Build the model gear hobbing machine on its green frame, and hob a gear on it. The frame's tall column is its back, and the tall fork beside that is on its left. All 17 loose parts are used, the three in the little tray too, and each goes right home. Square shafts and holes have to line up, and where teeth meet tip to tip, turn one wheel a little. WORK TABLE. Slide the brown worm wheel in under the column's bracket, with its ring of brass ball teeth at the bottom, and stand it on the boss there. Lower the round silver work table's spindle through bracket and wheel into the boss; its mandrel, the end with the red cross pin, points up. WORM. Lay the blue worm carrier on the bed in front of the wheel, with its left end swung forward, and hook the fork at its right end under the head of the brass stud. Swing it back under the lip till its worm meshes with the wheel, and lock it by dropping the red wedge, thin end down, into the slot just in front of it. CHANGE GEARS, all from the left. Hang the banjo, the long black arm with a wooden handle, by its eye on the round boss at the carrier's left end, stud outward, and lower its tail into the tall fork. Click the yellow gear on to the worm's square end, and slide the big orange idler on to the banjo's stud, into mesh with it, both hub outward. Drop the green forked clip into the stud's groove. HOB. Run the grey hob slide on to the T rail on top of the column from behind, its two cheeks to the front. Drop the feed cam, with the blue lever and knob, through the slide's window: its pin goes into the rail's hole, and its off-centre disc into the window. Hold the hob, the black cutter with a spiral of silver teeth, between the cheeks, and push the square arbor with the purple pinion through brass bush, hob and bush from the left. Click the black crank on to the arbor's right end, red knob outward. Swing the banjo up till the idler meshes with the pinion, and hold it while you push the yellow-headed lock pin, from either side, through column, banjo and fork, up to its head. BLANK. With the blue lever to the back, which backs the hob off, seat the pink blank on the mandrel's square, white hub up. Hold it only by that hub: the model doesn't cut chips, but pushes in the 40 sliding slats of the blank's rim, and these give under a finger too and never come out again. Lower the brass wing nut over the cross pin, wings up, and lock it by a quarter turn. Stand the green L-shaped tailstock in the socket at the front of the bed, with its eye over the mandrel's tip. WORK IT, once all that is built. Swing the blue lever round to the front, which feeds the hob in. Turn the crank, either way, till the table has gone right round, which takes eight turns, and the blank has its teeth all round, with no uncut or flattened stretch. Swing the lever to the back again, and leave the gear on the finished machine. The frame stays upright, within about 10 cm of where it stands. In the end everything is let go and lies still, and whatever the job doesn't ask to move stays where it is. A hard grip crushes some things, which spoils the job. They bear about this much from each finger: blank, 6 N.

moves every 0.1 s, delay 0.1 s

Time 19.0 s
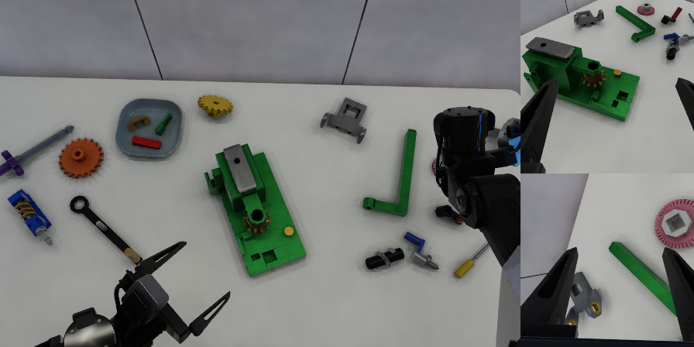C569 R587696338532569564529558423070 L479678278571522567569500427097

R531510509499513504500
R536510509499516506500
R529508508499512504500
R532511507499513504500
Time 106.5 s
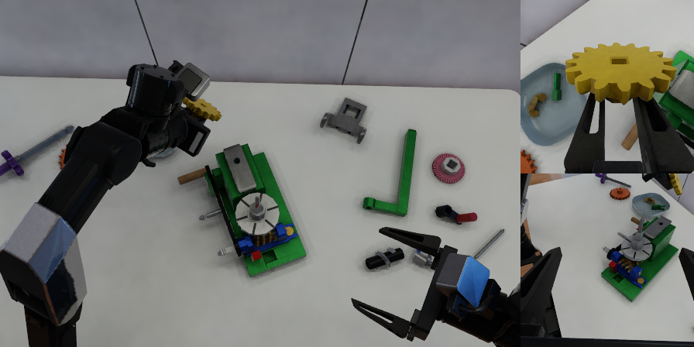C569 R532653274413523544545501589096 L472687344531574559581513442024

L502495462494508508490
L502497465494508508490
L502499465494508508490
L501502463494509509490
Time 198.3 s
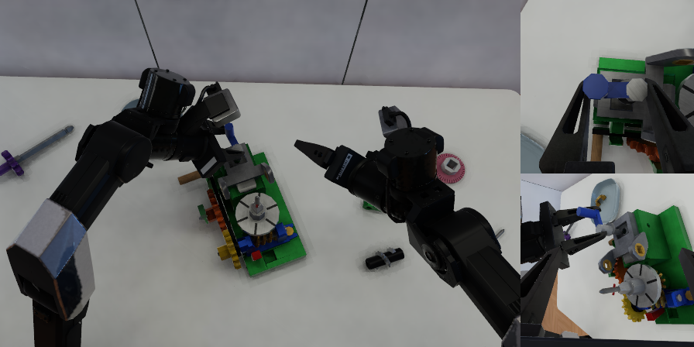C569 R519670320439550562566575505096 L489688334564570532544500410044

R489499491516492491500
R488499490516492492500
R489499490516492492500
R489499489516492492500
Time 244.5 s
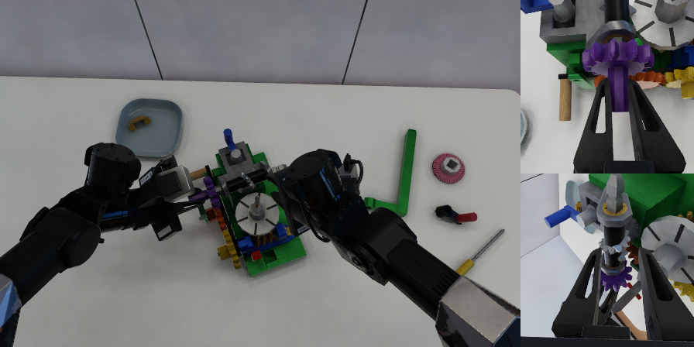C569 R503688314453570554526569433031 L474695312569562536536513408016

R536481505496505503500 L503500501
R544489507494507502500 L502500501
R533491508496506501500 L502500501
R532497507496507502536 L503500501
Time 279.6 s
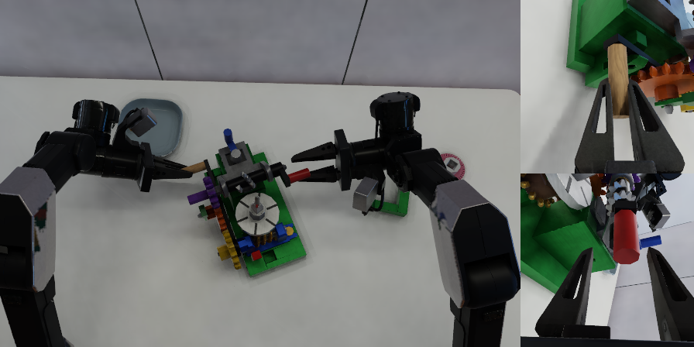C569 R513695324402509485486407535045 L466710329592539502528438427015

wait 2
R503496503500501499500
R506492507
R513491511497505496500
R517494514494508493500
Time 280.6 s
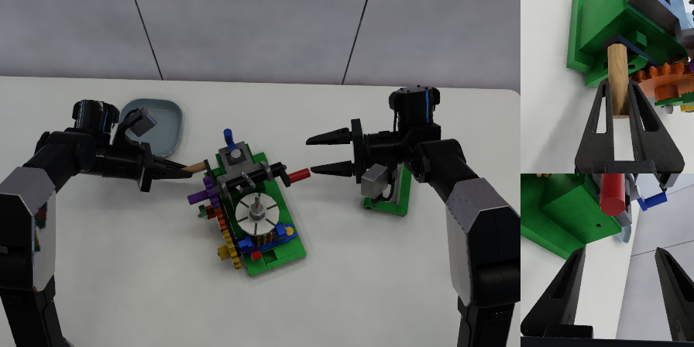C569 R521696331402520501483415550058 L466710329592539502528438427015

R509500499497514500500
R509497498496514501500
R508495493496514503500
R508493492496515504500
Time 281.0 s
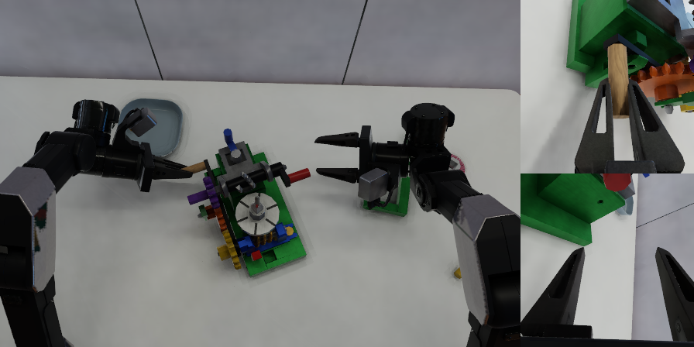C569 R524698332404521518494420560059 L466710329592539502528438427015

R506490489496515505500
R505488487494516506500
R503485485494516508500
R501484483495515508500
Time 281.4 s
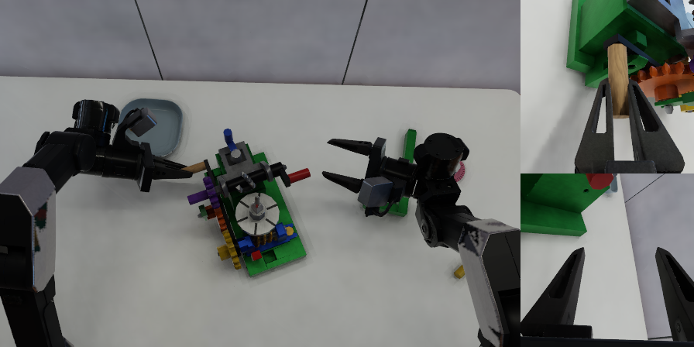C569 R528696330410517539516428567059 L466710329592539502528438427015

R500483483495515509500
R500483483495515510500
R500483483495514510500
R500484483494513510500
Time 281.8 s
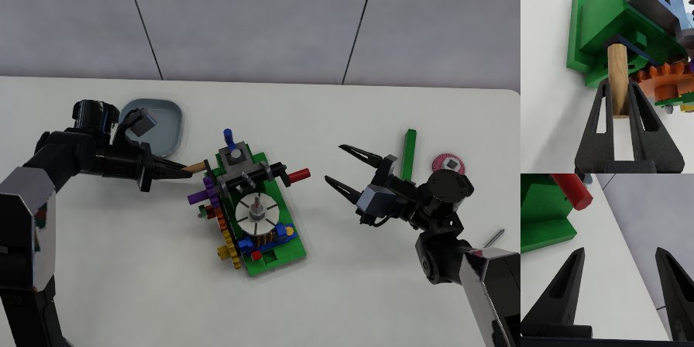C569 R530692326420511559541438567059 L466710329592539502528438427015

R501485483495513511500
R501485483495513511500
R502489483494513510500
R503489483495513510500
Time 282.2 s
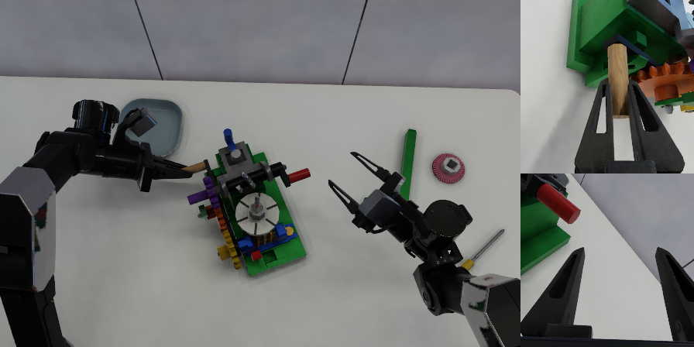C569 R533689322434508574563453561059 L466710329592539502528438427015

R505491482495514510500
R505493482495514510500
R506495482495514509500
R507497481495514508500
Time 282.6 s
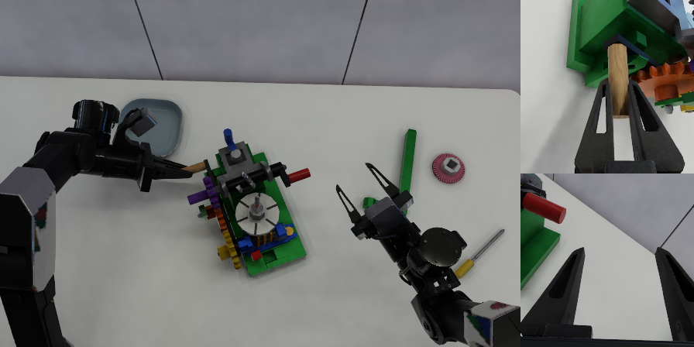C569 R538688318452508588582468547059 L466710329592539502528438427015

R509499480494515507500
R511502479494515506500
R512502478495515506500
R513505477494515506500
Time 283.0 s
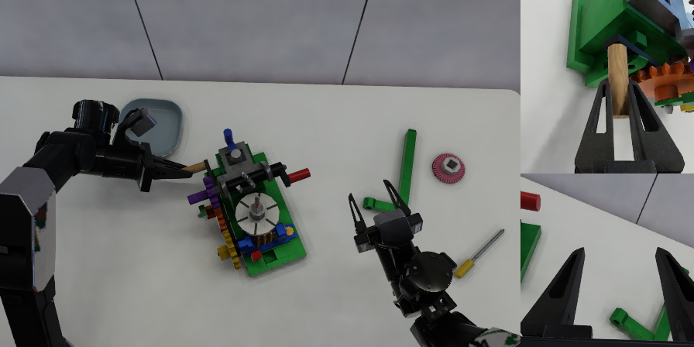C569 R544690312476513596594479527059 L466710329592539502528438427015

R514507477494515505500
R515508477495515505500
R516510476495515506500
R517512476495515506500
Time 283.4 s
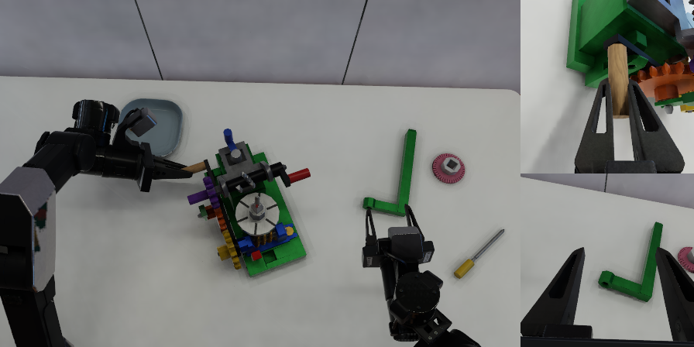C569 R553695305500521598599488503059 L466710329592539502528438427015

R518513476495515505500
R518514477496516505500
R517515479496515505500
R515516481496514505500
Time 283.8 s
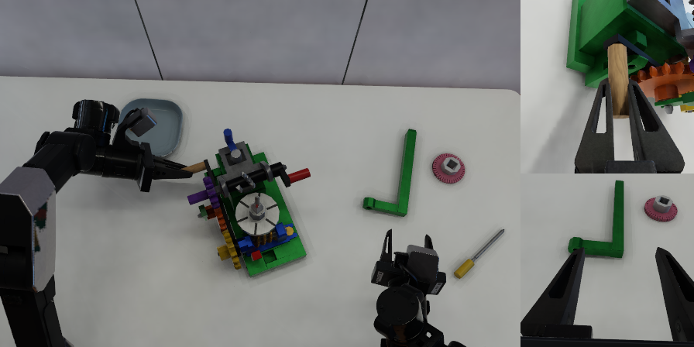C569 R563702296523530593597494477059 L466710329592539502528438427015

R513516484495513504500
R511516487494512504500
R511517489493512504500
R512518489492513504500
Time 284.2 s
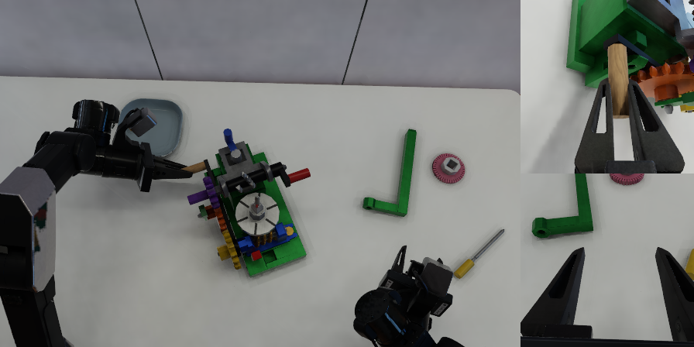C569 R569709289538539584591501458059 L466710329592539502528438427015

R514515488493514503500
R514512489494513501500
R511509491495510500500
R510506493497509500500
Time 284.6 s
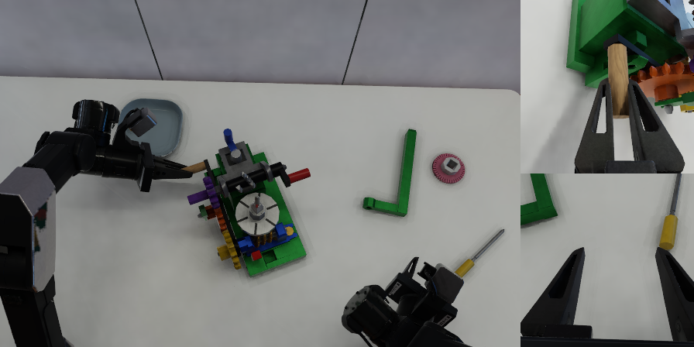C569 R575714284551547572582501442059 L466710329592539502528438427015

R509504495498507500500
R507503496498506500500
R506502496499506500500
R506502497499505500500
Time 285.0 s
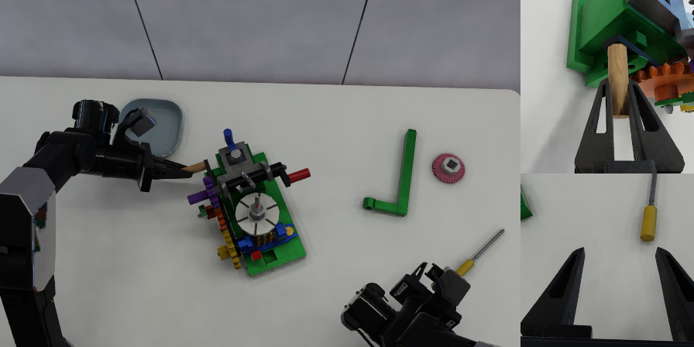C569 R578716282557549566575500434059 L466710329592539502528438427015

R506502497499505500500
R507502496500505500500
R504501498500503500500
hold
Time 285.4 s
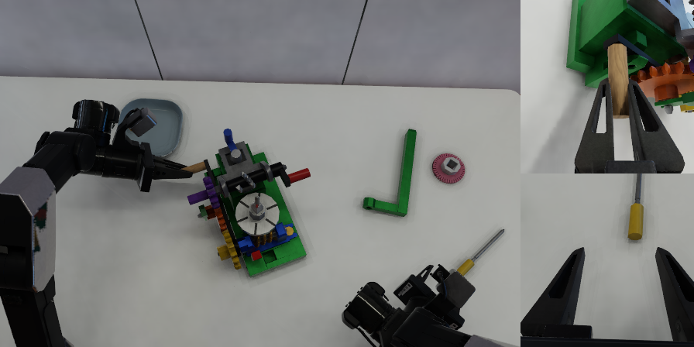C569 R580716280561550562571500430059 L466710329592539502528438427015

hold
hold
hold
R503502499500502500500
R506504498500504500500
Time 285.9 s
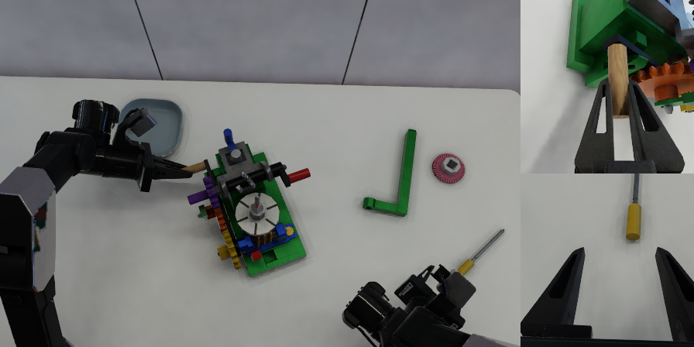C569 R581717280562550561570500429059 L466710329592539502528438427015

R507505498499504499500
R507505498499504499500
R508505498499504500500
R508506498499504499500
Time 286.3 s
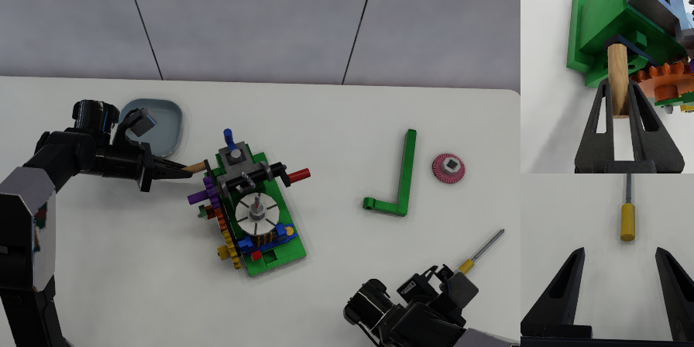C569 R583718280564550558567500425059 L466710329592539502528438427015

R506504499
R503502499
hold
hold
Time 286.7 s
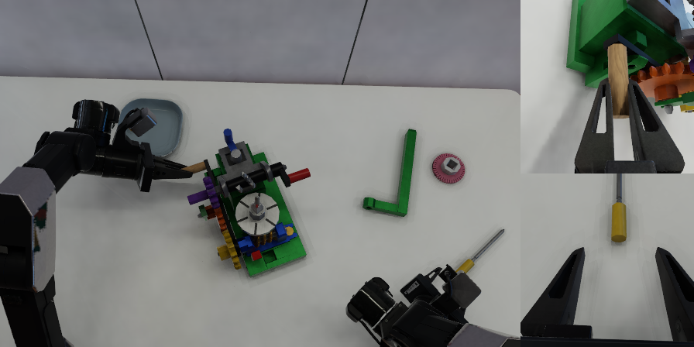C569 R585719279566550555564499424059 L466710329592539502528438427015

hold
R505505504500500500486
R510510508500500501486
R515512509501502501491
R517510508501503501500
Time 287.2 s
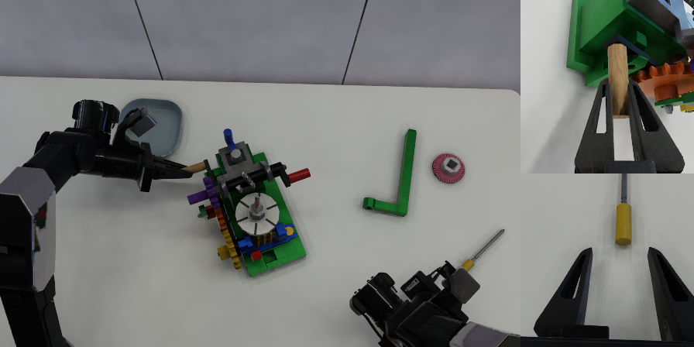C569 R586722282566550556566498425046 L466710329592539502528438427015

R512506505
R511505504
R509506505
R510506505
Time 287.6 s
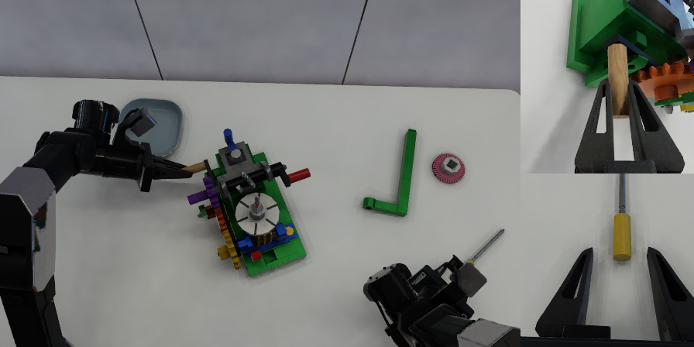C569 R590724285566550556565499424045 L466710329592539502528438427015

R508504503
R507504503
R506504503
R507504503
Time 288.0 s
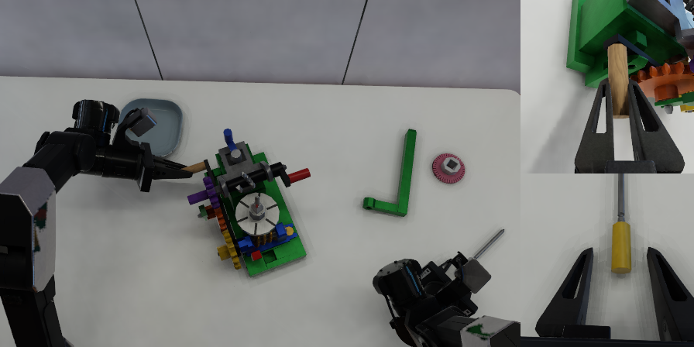C569 R592726286566550555564500424045 L466710329592539502528438427015

R507504503
R506503502
R504502500500500499460
R501501499500500499460
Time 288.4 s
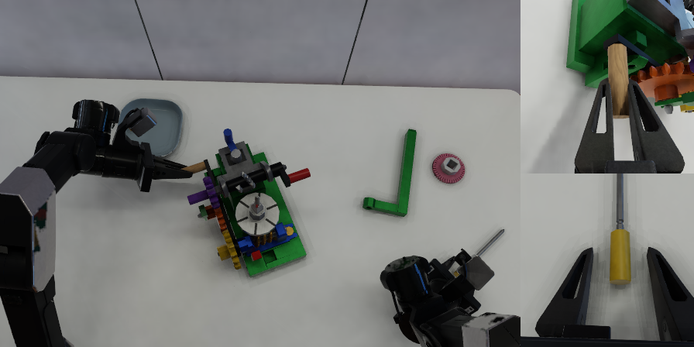C569 R594727287566550555564500423038 L466710329592539502528438427015

R500500499500500500470
R500500500500500500486
R500500500500500500486
R500500500500500500486
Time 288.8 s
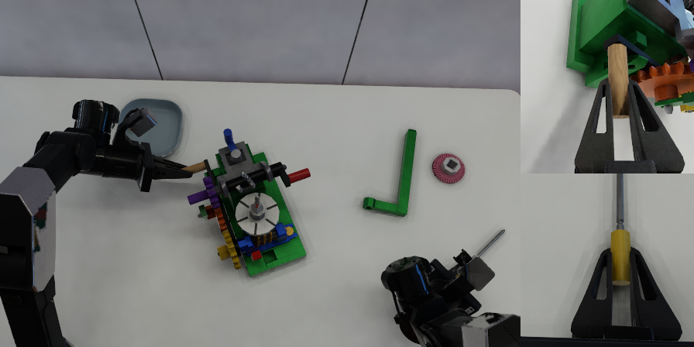C569 R595727287566550555564500423015 L466710329592539502528438427015

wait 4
R499487501
R499473501
R494462509503495500490
R489457516506491501490
R485463520507486499490
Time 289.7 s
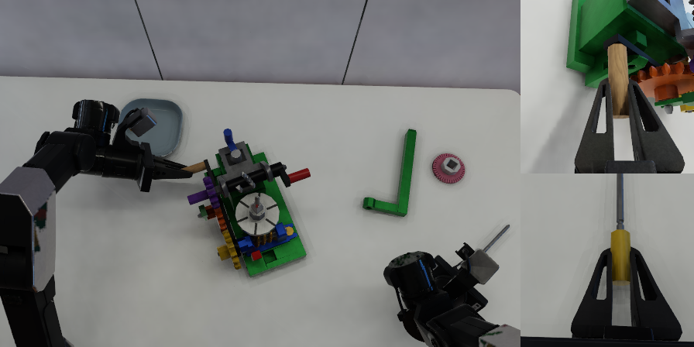C569 R594719288566550556567495426015 L466710329592539502528438427015

R482469523508483497490
R482473521509483496490
R483474518508484494490
R482474517508484493490
